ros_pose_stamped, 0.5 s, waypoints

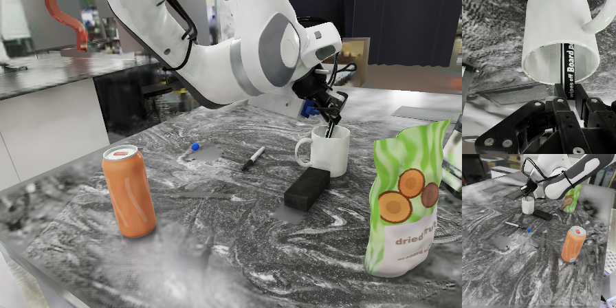R 665 -79 123, 62 -17 -77, 25 97 -1, 15. Camera 28 -363 365, 66 62 -43, 65 -75 -8
pose: {position: {x: 0.6653, y: -0.0794, z: 0.1228}, orientation: {x: 0.117, y: 0.933, z: -0.047, w: 0.336}}
gripper: {position: 0.0152}

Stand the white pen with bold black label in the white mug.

pose: {position: {x: 0.6629, y: -0.0801, z: 0.1107}, orientation: {x: 0.119, y: 0.933, z: -0.045, w: 0.336}}
gripper: {position: 0.0003}
